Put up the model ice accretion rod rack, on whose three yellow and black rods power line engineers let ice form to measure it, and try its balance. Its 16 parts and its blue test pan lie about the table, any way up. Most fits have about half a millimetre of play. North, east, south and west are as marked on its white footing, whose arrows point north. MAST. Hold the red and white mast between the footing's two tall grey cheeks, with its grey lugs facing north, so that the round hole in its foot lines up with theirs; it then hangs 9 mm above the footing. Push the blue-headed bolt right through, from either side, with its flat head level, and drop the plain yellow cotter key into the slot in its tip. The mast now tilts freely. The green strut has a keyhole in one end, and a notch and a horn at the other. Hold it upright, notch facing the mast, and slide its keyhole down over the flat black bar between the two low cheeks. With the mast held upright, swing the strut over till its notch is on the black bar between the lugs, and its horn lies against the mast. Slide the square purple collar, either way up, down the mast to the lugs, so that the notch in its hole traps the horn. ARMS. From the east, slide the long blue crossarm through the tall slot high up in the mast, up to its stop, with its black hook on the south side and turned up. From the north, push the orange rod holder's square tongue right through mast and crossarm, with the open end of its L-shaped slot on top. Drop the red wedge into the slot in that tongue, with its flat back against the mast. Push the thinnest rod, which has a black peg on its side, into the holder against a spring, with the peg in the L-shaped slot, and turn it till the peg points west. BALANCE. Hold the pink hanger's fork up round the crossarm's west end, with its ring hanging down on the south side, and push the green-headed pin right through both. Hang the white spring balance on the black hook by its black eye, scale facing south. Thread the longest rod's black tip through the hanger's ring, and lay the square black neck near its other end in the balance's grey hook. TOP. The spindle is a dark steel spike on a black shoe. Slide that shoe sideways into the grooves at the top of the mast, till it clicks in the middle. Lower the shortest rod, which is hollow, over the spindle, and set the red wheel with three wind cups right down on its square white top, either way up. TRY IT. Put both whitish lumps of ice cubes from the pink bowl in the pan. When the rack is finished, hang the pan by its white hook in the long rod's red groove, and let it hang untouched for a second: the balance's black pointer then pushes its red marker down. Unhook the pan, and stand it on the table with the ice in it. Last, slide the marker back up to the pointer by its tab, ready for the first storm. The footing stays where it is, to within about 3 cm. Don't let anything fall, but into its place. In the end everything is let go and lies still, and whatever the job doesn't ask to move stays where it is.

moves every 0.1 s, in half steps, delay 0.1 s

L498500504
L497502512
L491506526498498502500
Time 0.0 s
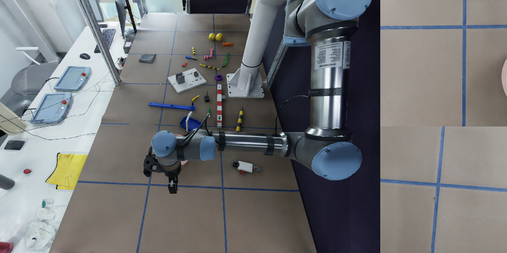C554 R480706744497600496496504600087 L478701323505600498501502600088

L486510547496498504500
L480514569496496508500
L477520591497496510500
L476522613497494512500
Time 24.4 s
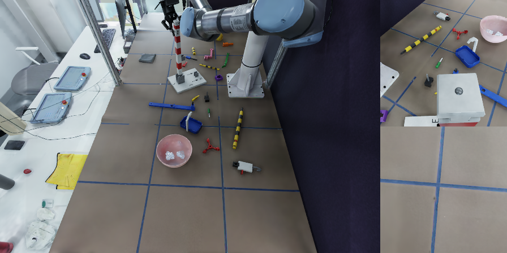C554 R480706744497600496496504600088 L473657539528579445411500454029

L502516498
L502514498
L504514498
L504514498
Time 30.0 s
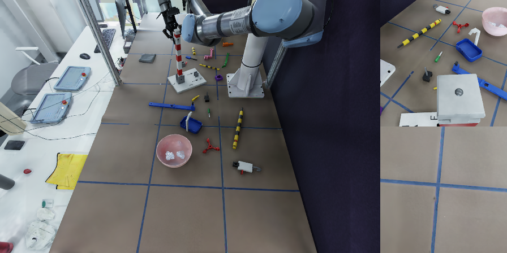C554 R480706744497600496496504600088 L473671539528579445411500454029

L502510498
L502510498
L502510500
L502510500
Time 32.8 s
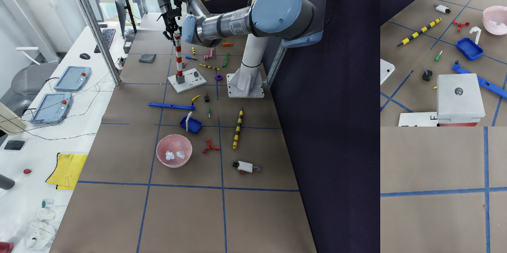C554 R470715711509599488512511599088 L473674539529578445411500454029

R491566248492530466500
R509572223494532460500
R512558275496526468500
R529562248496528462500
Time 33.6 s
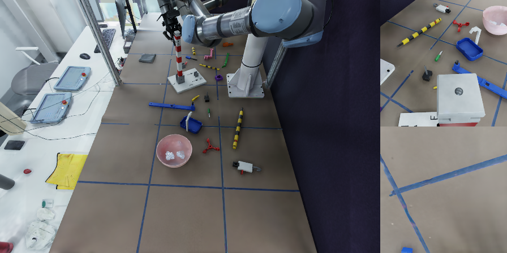C554 R472730653533592479538508592088 L473674539529578445411500454029

R560536313502520470500
R552528349503516476500
R539520396503510482500
R525512439501506490500
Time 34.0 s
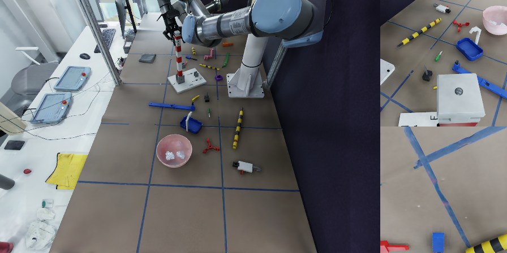C554 R478734631542588476546502589088 L473674539529578445411500454029

R514506467502504494500
R507504484
R504502492
R502502494
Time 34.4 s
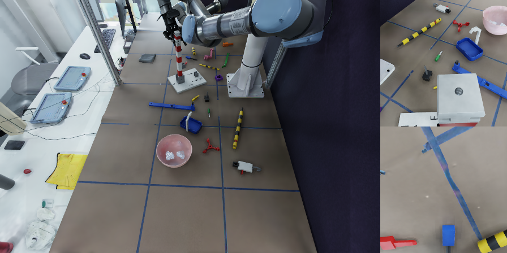C554 R480735625544586476548500588088 L473674539529578445411500454029

hold
hold
hold
hold
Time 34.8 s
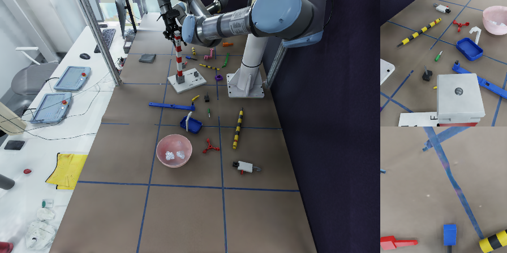C554 R481735625545586476548500588088 L473674539529578445411500454029

hold
R504508500500498500462
R510518495500498500462
R514528493500498500462
R518534491
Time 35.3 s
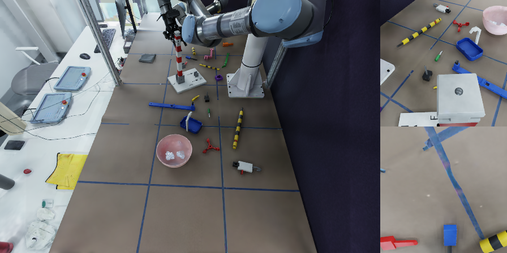C554 R481736624545586476547500588080 L473674539529578445411500454029

R520538493500500500478
R520536493500500500492
R518534495
R516530495
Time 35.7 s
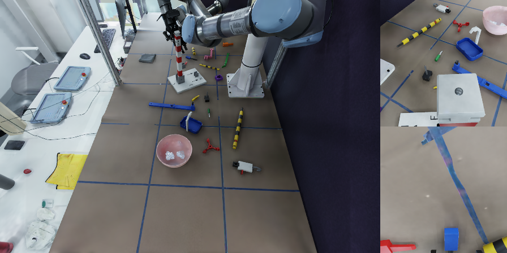C554 R483740623545586476547500588050 L473674539529578445411500454029

R514528495
R514526495
R512524497
R512522497
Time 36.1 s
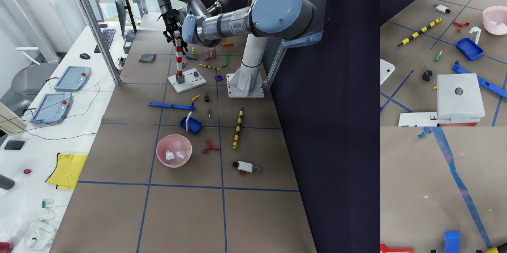C554 R485743622545586476547500588050 L473674539529578445411500454029

R510520497
R510518497
R508516498
R508514500
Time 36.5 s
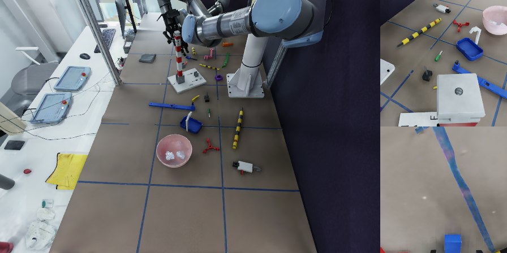C554 R486746621545586476547500588050 L473674539529578445411500454029

R506512500
R506510500
R506510500
R504510500500498500500
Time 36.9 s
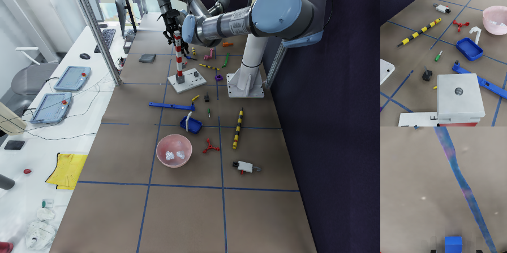C554 R487747621545586476547500588050 L473674539529578445411500454029

R504510502
R504508502
R504508500
R504508500
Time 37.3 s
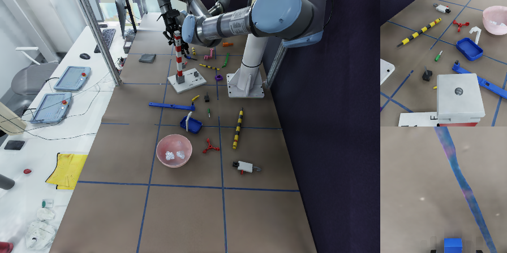C554 R487748621545586476547500588050 L473674539529578445411500454029

R504508500
R504508500
R504508500
R504508500
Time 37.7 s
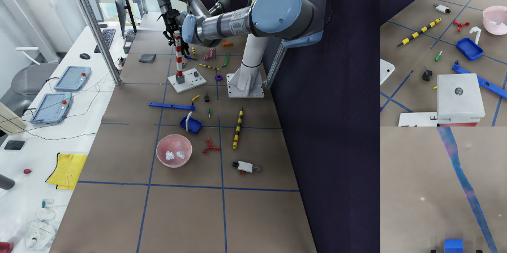C554 R488749621545586476546500589050 L473674539529578445411500454029

R504508500
R504506502
R504506502
R502504502
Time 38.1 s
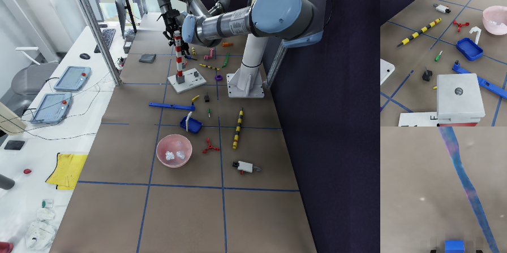C554 R488750620545586476546500589050 L473674539529578445411500454029

R502502502
hold
hold
R500502502500500500460
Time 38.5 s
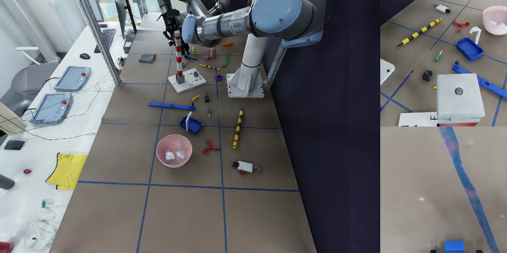C554 R488750620545586476546500589050 L473674539529578445411500454029

R500500502500500500460
R500500500500500500460
hold
R500500500500500500465
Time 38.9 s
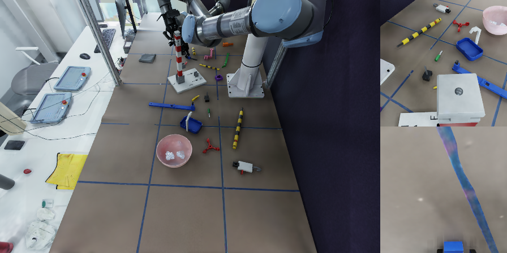C554 R488750620545586476546500589029 L473674539529578445411500454029

R500500500500500500477
R500500500500500500478
R500500500500500500478
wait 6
R500490500
R500478500
R500452500
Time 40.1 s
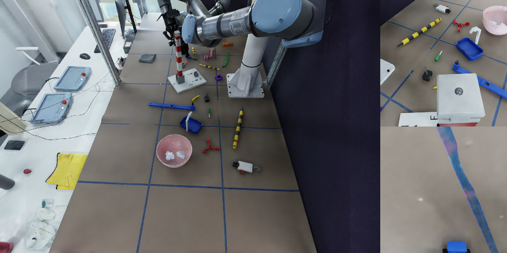C554 R488750621545586477546500589022 L473674539529578445411500454029

R498428500
R498408500
R498396500
R498406500
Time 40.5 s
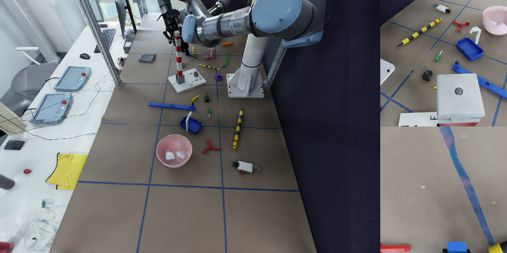C554 R489743620545586477546500589022 L473674539529578445411500454029

R498418500
R498442500
R498464502
R498478502
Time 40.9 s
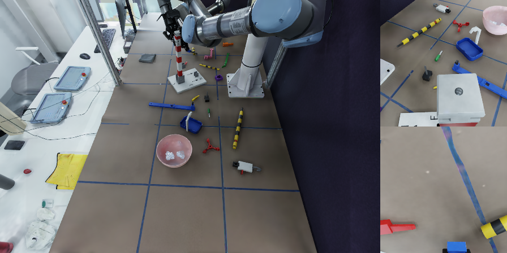C554 R489734620545586477546500589022 L473674539529578445411500454029

R498488500
R498492500
R498494500
R498496500
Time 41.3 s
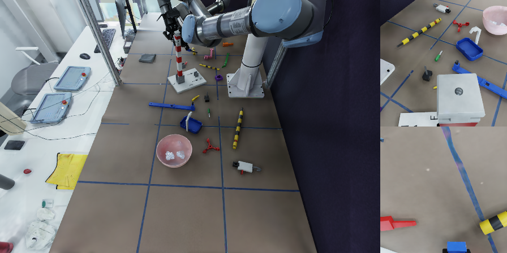C554 R489732621545586477546500589022 L473674539529578445411500454029

hold
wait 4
R498502496
R489506489502504502490
R479512475502508502490
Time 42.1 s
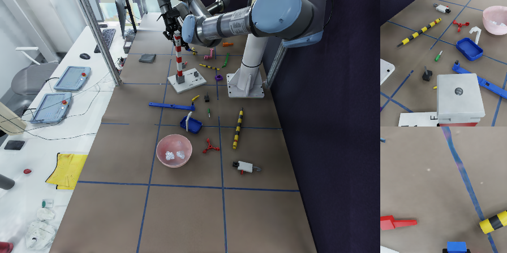C554 R488731620545586476546500589022 L473674539529578445411500454029

R464518456504514504490
R451524437506520504490
R440528419506526506490
R431530402506532506490
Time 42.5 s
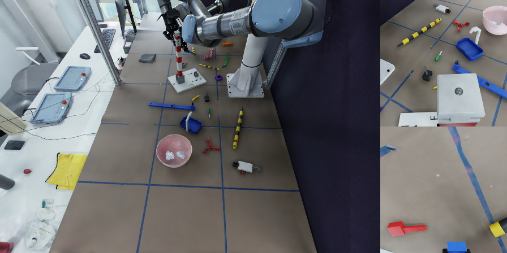C554 R484733616542587475551499586022 L473674539529578445411500454029

R426530388504536506490
R423528374502540506490
R423526366502542504490
R426522358500544502490
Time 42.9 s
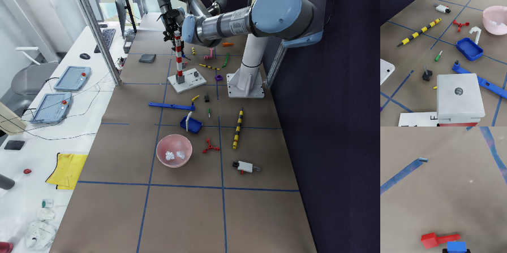C554 R475736604536589472563499578022 L473674539529578445411500454029

R430518355498544500490
R436512355496544500490
R444508359494544498490
R453504368494540496490
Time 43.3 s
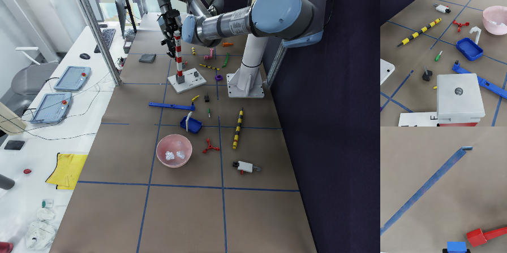C554 R466738587530589465576500565022 L473674539529578445411500454029

R462500380492538496490
R470498393494532494490
R477498413494526496490
R487498435496518496490
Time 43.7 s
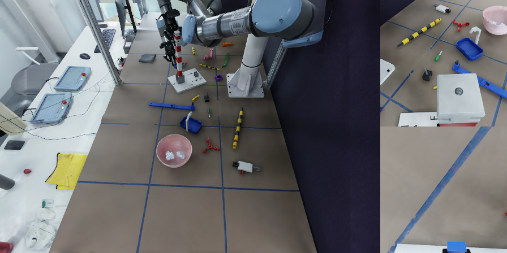C554 R461738573525587458586501552022 L473674539529578445411500454029

R492500456496512498490
R497502474498506498490
R499502484
R501502490
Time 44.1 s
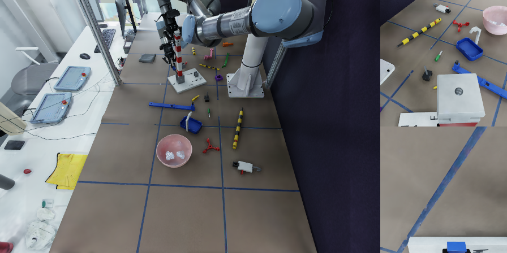C554 R459738567523586455589501546022 L473674539529578445411500454029

R502502494
R504502494
R504502496
R502502496
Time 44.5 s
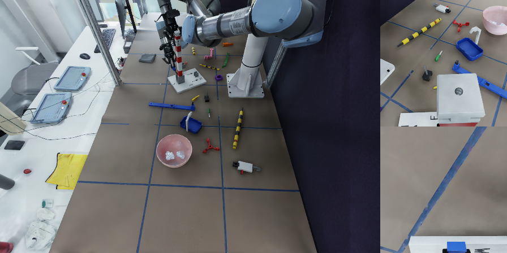C554 R459738567523586455589500546022 L473674539529578445411500454029

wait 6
R498498498
R498498496500498500490
R498498496
R498498496
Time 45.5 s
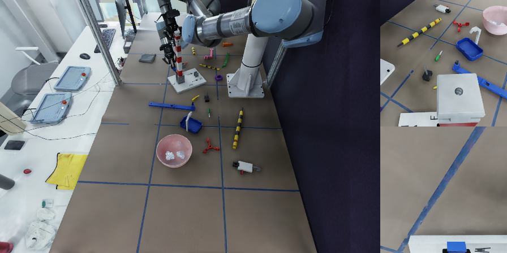C554 R460738566523586455589500546022 L473674539529578445411500454029

R500498496
R500498494
R502500494500498500490
R502500492
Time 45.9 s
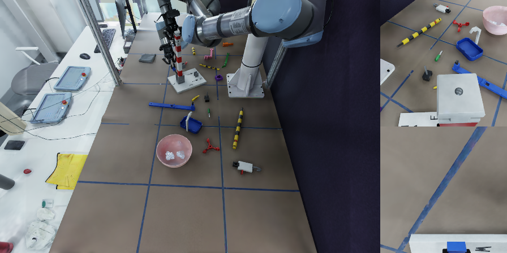C554 R459738565524586455588500547022 L473674539529578445411500454029

R502500492
R504500492
R504500494
R504500494
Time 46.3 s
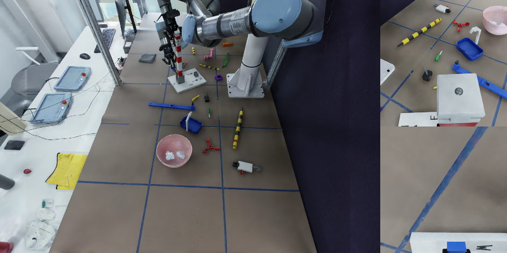C554 R460738564524586455588500548022 L473674539529578445411500454029

R504500492
R504500492
R504500492
R504500492
R504500492
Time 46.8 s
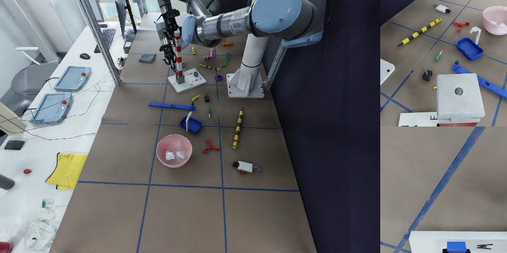C554 R460738563524586456588500548022 L473674539529578445411500454029

R504500492
R504498494
R504498494
R504498494
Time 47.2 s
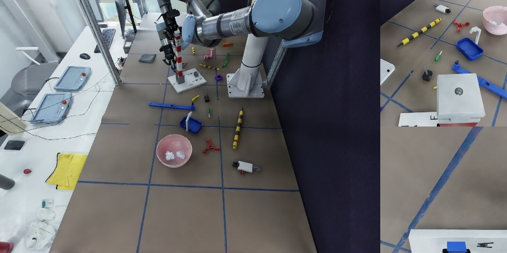C554 R461738562524586456588500548022 L473674539529578445411500454029

R504500494
R504500494
R504500494
R504500494
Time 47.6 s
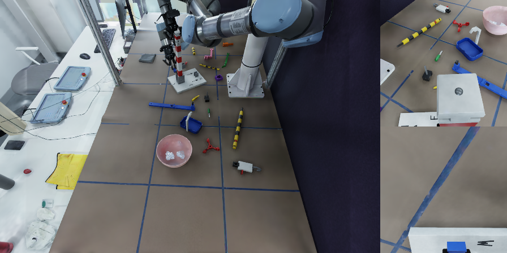C554 R461738561524586455588500548022 L473674539529578445411500454029

R502500494
R504500494
R504500494
R504500494
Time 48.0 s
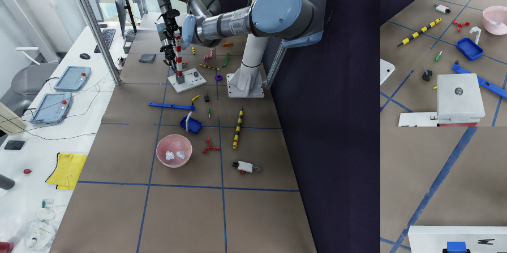C554 R462738561524586456588500548022 L473674539529578445411500454029

R504498494
R504500494
R504498494
R504498492
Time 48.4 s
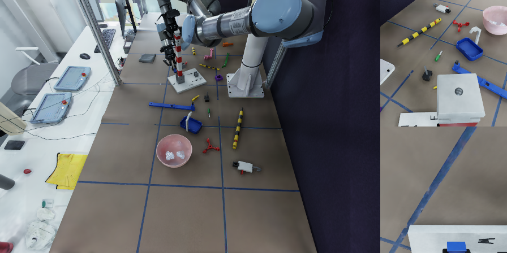C554 R462738560524586456588500548022 L473674539529578445411500454029

R506498492
R506498492
R505498490
R505498490
R505498490
R500500500
R500500500
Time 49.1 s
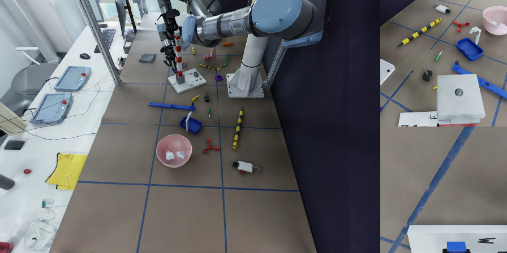C554 R462738559524587456588500547022 L473673539529578445411500454029

hold
hold
hold
hold
R498500504
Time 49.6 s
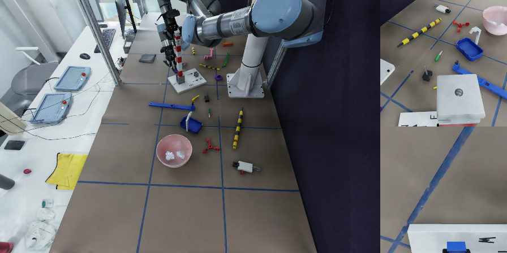C554 R462738559524586456588500548022 L473673539529578445411500454029

R498498504502502500490
hold
R500498502
R500498500
R502498498
hold
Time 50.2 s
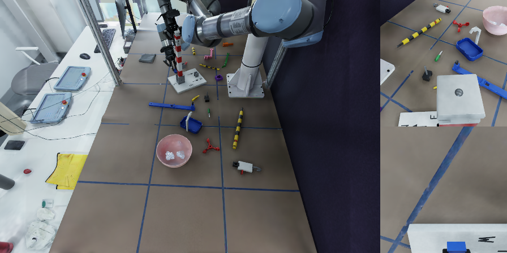C554 R462738559524587456588500547022 L473673539529578445411500454029

R502500496
R504500494
R506502494
R504502494
R504500496
R504500496
hold
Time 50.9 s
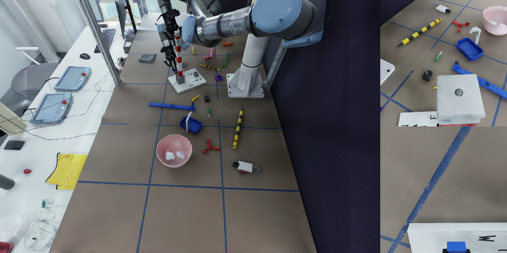C554 R463738558523587456588500547022 L473673539529578445411500454029

hold
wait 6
L502500500500500500514
R500502498 L502500500500500500506
R502502496 L502500500500500500506
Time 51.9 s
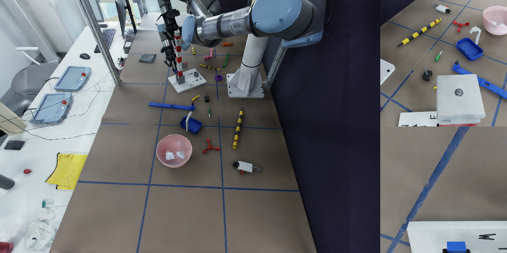C554 R463738558523587456588500547022 L473673539529578445411500454029

R502502496 L502500500500500500506
R502500494
R502500494
R502500494
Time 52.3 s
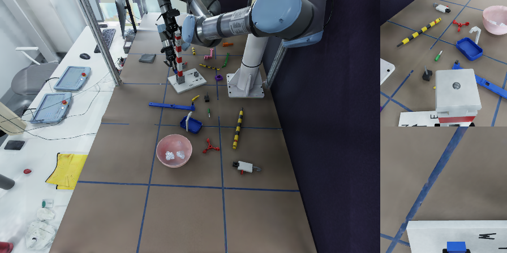C554 R463738557524587456588500547022 L473673539528579445411500454034

R504500492
R504500492
R504500492
R504500494
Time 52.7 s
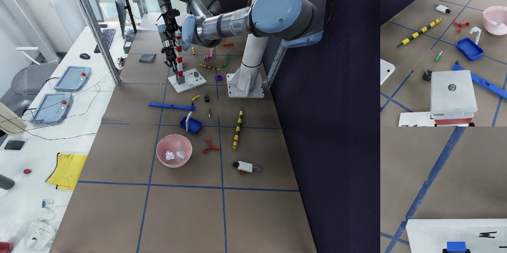C554 R464738556524587456588500547022 L473673539529578445411500454034

R502500494
R502500496
R502500496
R502500496
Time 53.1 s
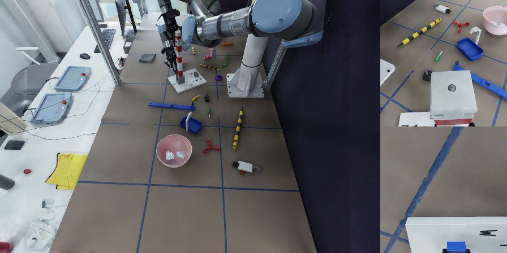C554 R464738555523587456588500547022 L473673539529578445411500454034

R502500494
R502500494
R502500494
R502498494
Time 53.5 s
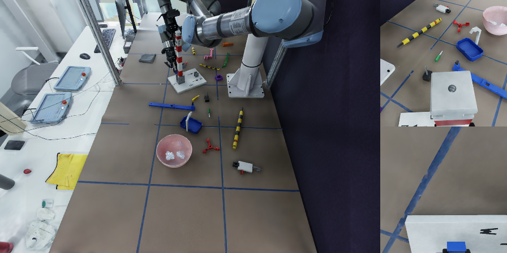C554 R465738554524587456588500547022 L473673539529578445411500454034

R502498496
R502498496
R502498496
R502500496
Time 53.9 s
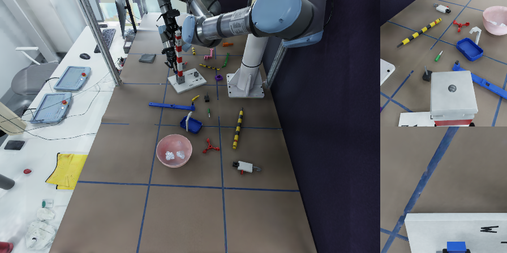C554 R465738554524587456588500547022 L473673539529578445411500454034

R502500496
R502500496
R502500496
R502500496
